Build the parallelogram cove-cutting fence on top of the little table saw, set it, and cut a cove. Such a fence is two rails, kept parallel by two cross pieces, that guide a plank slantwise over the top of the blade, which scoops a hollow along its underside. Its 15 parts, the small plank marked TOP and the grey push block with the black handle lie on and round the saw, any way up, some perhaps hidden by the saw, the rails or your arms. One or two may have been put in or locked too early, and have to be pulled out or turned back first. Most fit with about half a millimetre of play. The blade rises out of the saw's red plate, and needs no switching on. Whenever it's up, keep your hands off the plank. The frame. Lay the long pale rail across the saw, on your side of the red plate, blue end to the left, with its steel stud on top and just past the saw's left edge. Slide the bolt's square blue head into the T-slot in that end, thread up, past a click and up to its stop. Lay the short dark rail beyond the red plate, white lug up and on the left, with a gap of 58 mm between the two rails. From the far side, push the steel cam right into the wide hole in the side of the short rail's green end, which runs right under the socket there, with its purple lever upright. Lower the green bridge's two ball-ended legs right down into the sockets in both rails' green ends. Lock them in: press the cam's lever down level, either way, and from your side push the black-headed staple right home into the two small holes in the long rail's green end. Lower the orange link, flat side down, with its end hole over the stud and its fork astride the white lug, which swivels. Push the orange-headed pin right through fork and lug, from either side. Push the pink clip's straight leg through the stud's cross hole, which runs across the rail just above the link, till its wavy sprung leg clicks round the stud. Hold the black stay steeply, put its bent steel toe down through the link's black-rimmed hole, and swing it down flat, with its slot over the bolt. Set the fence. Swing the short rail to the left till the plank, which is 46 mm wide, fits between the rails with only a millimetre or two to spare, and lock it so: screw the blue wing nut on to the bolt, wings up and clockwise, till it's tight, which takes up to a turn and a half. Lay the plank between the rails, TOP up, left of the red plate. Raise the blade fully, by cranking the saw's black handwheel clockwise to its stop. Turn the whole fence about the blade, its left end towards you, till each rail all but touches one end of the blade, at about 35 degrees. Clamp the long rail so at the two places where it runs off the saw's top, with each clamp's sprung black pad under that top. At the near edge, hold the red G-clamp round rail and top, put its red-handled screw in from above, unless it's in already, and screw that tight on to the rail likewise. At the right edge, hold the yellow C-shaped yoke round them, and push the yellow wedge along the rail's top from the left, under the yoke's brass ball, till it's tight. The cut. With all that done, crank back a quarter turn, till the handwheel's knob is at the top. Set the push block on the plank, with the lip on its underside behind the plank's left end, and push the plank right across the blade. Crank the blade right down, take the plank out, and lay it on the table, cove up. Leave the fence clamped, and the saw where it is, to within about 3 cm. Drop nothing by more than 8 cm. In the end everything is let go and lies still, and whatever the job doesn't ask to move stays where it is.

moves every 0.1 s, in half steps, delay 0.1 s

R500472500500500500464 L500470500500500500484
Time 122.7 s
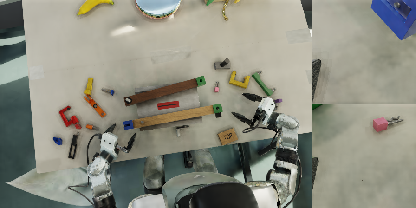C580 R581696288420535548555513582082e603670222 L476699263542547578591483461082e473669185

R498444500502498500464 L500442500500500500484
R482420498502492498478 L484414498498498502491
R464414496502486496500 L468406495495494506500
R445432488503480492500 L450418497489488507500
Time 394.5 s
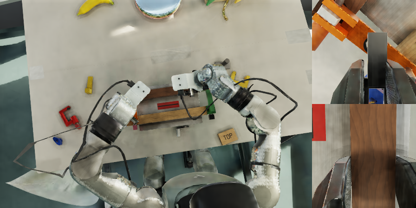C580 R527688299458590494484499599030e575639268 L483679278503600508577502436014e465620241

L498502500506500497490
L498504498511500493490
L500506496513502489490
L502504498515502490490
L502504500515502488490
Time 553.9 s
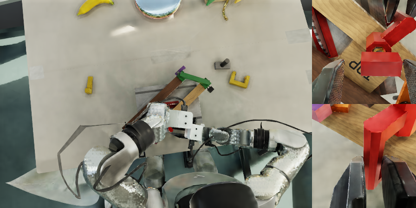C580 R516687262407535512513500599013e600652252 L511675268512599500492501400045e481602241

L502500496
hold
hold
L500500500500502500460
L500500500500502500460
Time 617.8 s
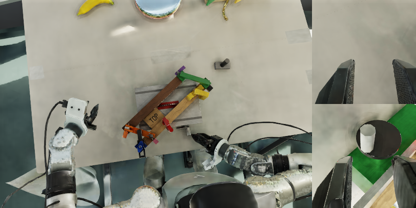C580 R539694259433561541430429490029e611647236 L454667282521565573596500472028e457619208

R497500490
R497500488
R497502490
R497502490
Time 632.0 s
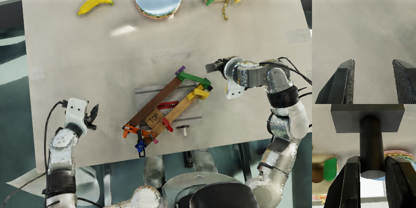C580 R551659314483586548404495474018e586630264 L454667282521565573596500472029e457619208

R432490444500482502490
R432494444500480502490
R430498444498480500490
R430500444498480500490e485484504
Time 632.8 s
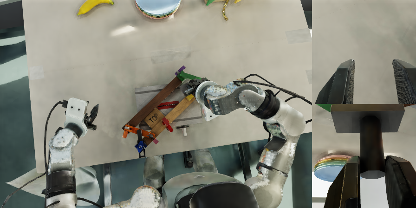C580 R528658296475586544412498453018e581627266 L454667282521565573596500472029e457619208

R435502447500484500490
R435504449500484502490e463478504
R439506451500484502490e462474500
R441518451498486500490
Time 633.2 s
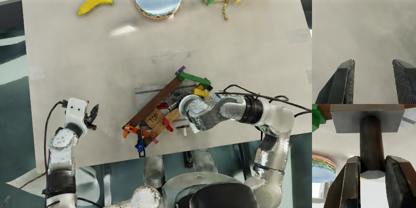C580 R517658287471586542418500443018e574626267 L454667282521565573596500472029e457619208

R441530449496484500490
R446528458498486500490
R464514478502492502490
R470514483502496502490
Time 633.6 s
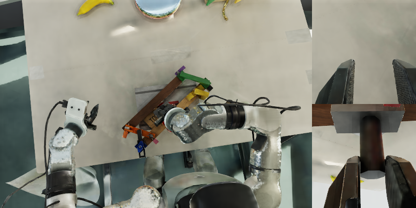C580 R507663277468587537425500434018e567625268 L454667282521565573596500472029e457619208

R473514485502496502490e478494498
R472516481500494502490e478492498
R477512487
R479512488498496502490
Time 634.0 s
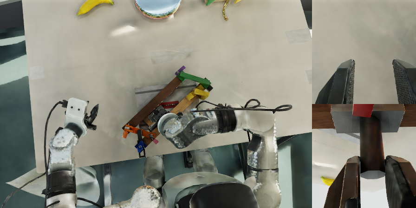C580 R503666274467587537427501432018e562625267 L454667282521565573596500472029e457619208

R483508492
R485504494500498502490
R485504494
R485504494500498502490
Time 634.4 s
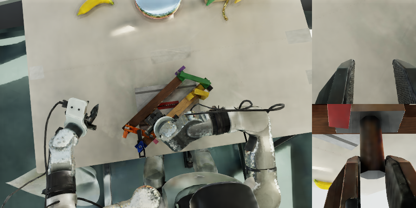C580 R500668272467587536429501430018e560625267 L454667282521565573596500472029e457619208

R486504497
R490502499
R494498501
R496498502
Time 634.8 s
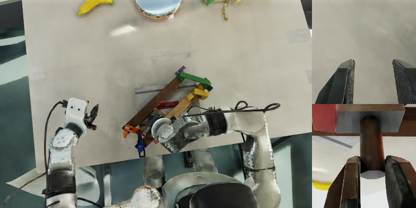C580 R499669271467587536429502429018e558626267 L454667282521565573596500472029e457619208

R496498500
R496496502
R496496500
R496496500
R496496500
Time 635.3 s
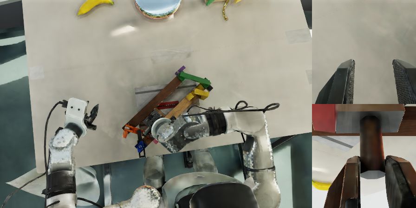C580 R498669271466587536429501430018e558626267 L454667282521565573596500472029e457619208

hold
hold
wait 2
R500510498
R500520498
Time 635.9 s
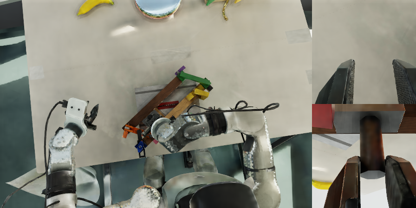C580 R498669271466587535429501430018e558626267 L454667282521565573596500472029e457619208

R500522498
R502520500
R502518500
R500514500
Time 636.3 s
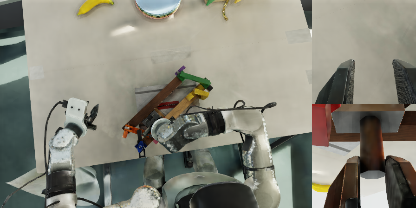C580 R498672271465587535429500430018e558628267 L454667282521565573596500472029e457619208

R500512500
R500512500
R502512500
R502512498
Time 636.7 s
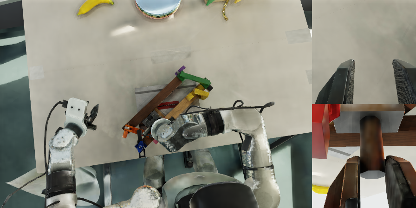C580 R498674271465587535429500430018e558630267 L454667282521565573596500472029e457619208

R502508498
R502506500
R500502500
R500502500
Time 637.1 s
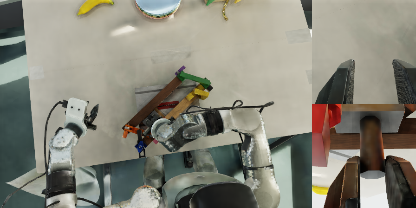C580 R498675271465587535429500430018e558630267 L454667282521565573596500472029e457619208

R502502498
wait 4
R504502504
R507502507
R511502509
R513502511500500502490
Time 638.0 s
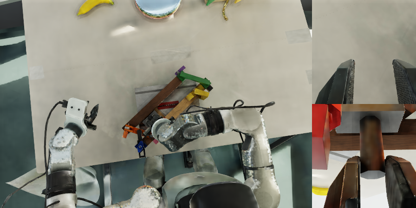C580 R498675271465587535429499430018e559630268 L454667282521565573596500472029e457619208

R516502516
R518502518
R522502520
R522502518
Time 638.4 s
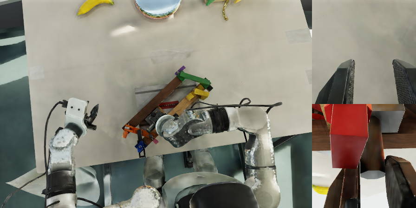C580 R501675274464586535429498430018e562630268 L454667282521565573596500472029e457619208

R522502518
R522502518
R520502518
R520502518
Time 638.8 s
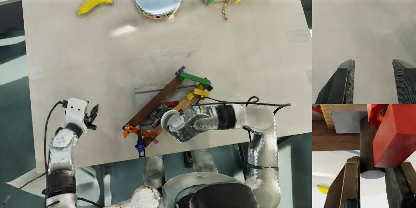C580 R505675278464587535429498430018e566630268 L454667282521565573596500472029e457619208

R520502520
R524502523
R524502523
R522502520
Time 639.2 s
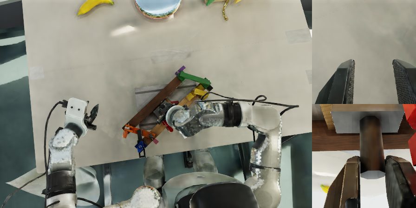C580 R508675281464587534429498429018e570629268 L454667282521565573596500472029e457619208

R522502520
R522502522502500498490
R524502523
R522502520
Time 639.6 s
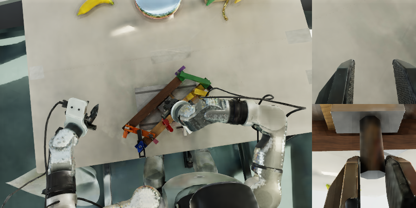C580 R512675285464586535429499430018e573629268 L454667282521565573596500472029e457619208

R522502520
R522502522
R524502523
R524502523
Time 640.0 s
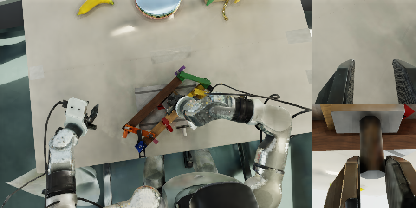C580 R515675288464586535429499429018e575629267 L454667282521565573596500472029e457619208

R522502520
R520502518
R518502516
R517502514
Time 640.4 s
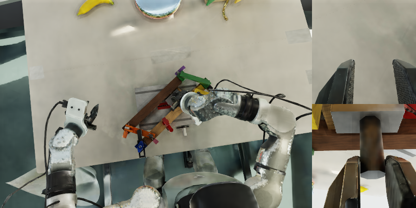C580 R518675291463586535429499429018e578628267 L454667282521565573596500472029e457619208

R515502514
R516502516
R513502513
R513502511
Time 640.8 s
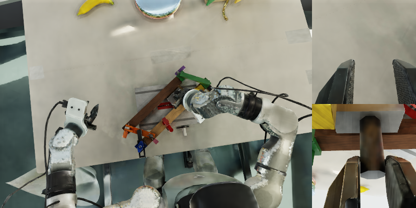C580 R520675293463586534430498429018e579628267 L454667282521565573596500472029e457619208

R506502505
R506502505
R504502502
R504502502
R504502502
R504502502
hold
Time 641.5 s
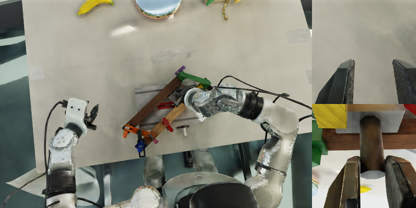C580 R521675294464586535429499429018e579628267 L454667282521565573596500472029e457619208

hold
R504500502
R505500507
R504492504500502498490
R500484500
R496466496
R489450491
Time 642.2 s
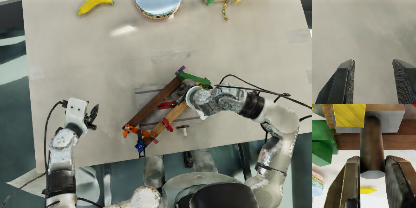C580 R523674295467587536428502430018e579627266 L454667282521565573596500472029e457619208

R491460493
R491478493
R491490493
R490490495
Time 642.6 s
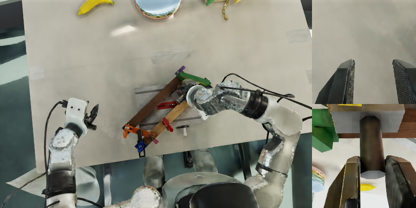C580 R523670295467587536428502430018e579624266 L454667282521565573596500472029e457619208

R488490495
R488490495
R490492495
R492494497
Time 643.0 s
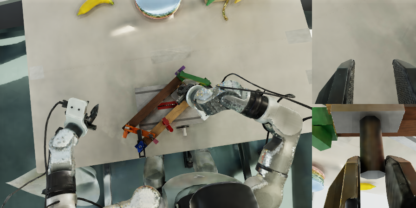C580 R522669295466587536428501430018e579624266 L454667282521565573596500472029e457619208

R496496498
hold
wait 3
R502470500
R506438499
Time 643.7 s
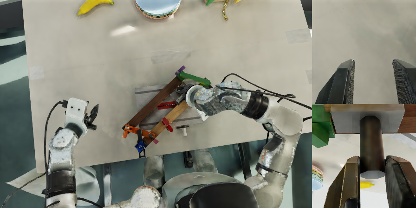C580 R522668294465587536429501430018e579623266 L454667282521565573596500472029e457619208

R536438498498510502490
R564460499496518504490
R573474498494522503490
R571486494496520502490
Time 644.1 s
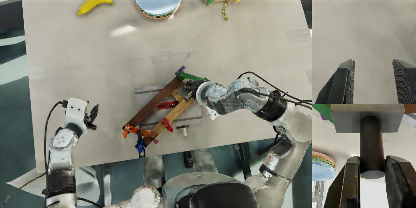C580 R529658295466586539423499436018e584618262 L454667282521565573596500472029e457619208

R575494496496522502490
R581502497496524502490
R551506497496514500490
R553510498494514499490
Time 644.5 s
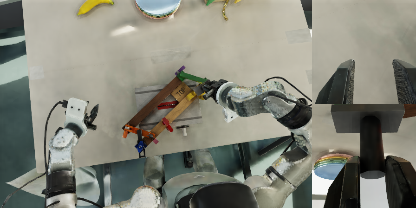C580 R542655296470585543415497448018e593618256 L454667282521565573596500472029e457619208

R564512499494518501490
R585512499494526501490
R555512496496516500490
R551520495496514500490
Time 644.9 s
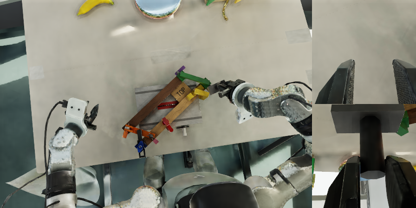C580 R554654296475585546409495459018e600619251 L454667282521565573596500472029e457619208

R563530497494518499490
R580534501496524502490
R566550503496520500490
R554566504498514500490
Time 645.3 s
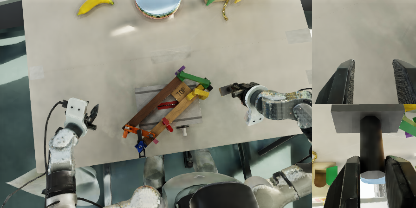C580 R565659296479586546405493470018e605620245 L454667282521565573596500472029e457619208

R546574505498512500490
R542578505500512498490
R534582504500510498490
R530578503500508498490
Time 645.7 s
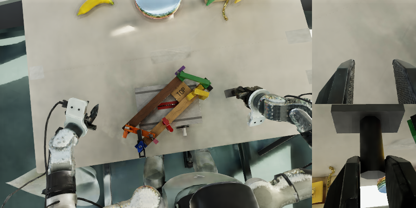C580 R572671296481586547403491477018e608624242 L454667282521565573596500472029e457619208

R524556503500506498490
R520546502e506522499
R518546500500504498490e506522499
R516540502
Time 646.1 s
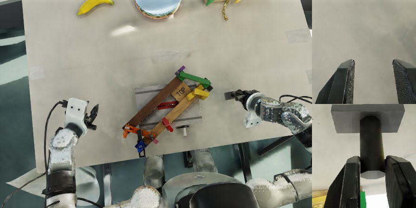C580 R575682295483587546402491481018e609627241 L454667282521565573596500472029e457619208

R511522511506504499490
R512526503
R512526497
R515526496
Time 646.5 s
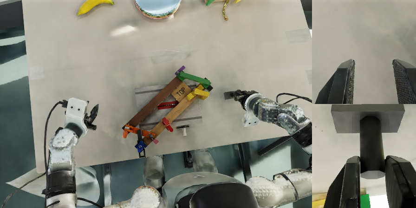C580 R576686297483586549402490483018e609629242 L454667282521565573596500472029e457619208

R513526495
R513526495498502498490
R513526495
R511520495
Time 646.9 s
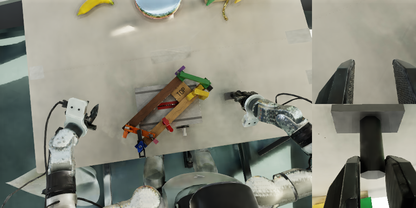C580 R577689297483586549402490483018e609630242 L454667282521565573596500472029e457619208

R508514497
R509512495
R509512495
R509512493
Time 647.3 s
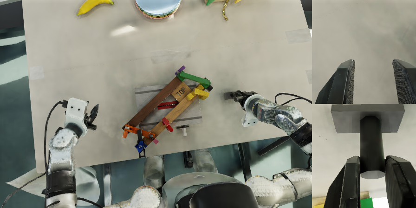C580 R578689297483585549402490484018e609630242 L454667282521565573596500472029e457619208

R509512493
R505508494
R502504498
hold
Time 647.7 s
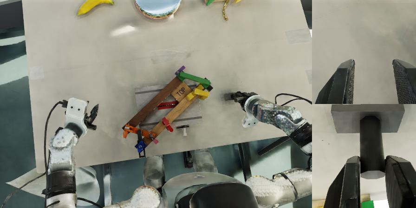C580 R578691296484586548402491484018e609631242 L454667282521565573596500472029e457619208

hold
R502508498
R502512498498502500490
R502514500
R500512500
R502512500
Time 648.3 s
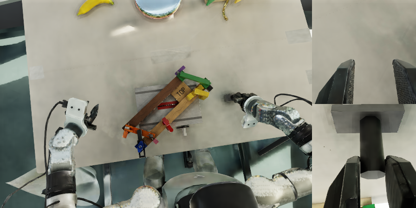C580 R579693296485587547402491485018e609631242 L454667282521565573596500472029e457619208

R500510502
R498508502
R500504502
hold
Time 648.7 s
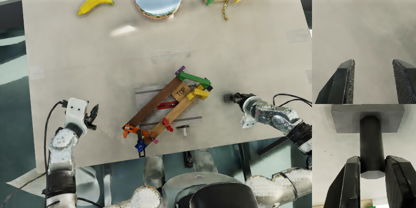C580 R579694296485587548402491485018e609632243 L454667282521565573596500472029e457619208

hold
hold
R498502500498500500514
R498502498498500500512
R500502498498500500509
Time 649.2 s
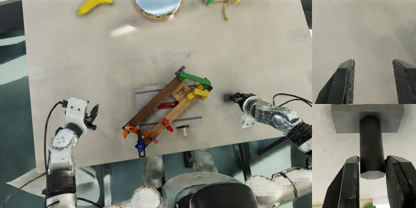C580 R579695296485587548402491485023e609632243 L454667282521565573596500472029e457619208

hold
hold
hold
hold
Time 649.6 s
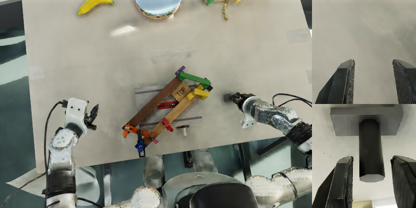C580 R579695296485587547402491484028e609632242 L454667282521565573596500472029e457619208

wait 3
R503474490
R506450481
R478440459499500510500
R450446444496498520500
R430462440495496528500
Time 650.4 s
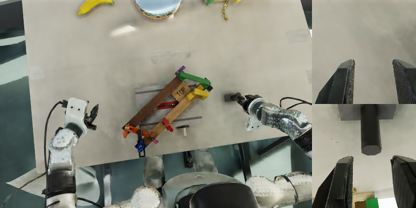C580 R579687292484586548401490486028e610628238 L454667282521565573596500472029e457619208

R423472445497496532500
R429482450495498530500
R429488448495500530500
R427494448495500530500
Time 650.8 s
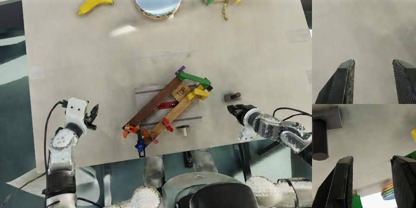C580 R568681283470584546405474486028e611625233 L454667282521565573596500472029e457619208

R431496448495500530500
R433504447493500529500
R434512445493500529500
R435516447493500529500
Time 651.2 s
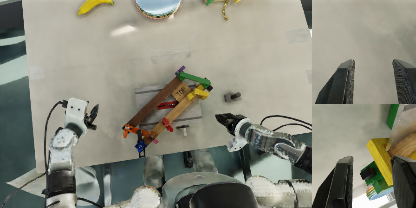C580 R557680275456578544410458487028e611625232 L454667282521565573596500472029e457619208

R435518449495498528500
R438524455495496528500
R457512467500500518500
R460500476506502517500e513630457
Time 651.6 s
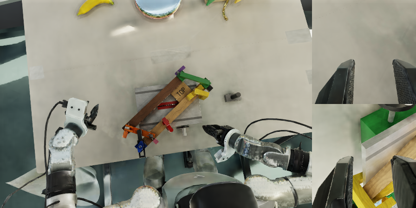C580 R547686266444574538418443491028e612632234 L454667282521565573596500472029e457619208

R467488488511500511500e509612455
R465472508523500513500
R477484508519498506500
R472504479503498510500
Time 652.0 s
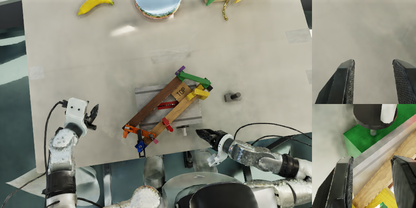C580 R541686263439568541423436491028e613650229 L454667282521565573596500472029e457619208

R476508477499498508500
R479510474497498508500
R481510474497498508500
R482508476497498508500
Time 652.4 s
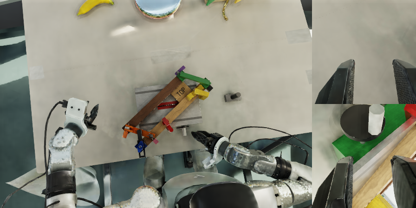C580 R538688261436564542426433490028e611657226 L454667282521565573596500472029e457619208

R482504480497498508500
R482504478497498508500
R484504478497498508500
R488502483497498506500
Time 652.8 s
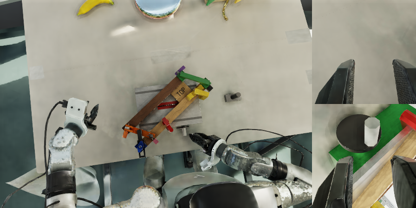C580 R536689259434563542428431490028e610659225 L454667282521565573596500472029e457619208

R491500487e495512487
R491498487496498504500e495512489
R493498487
R493496487
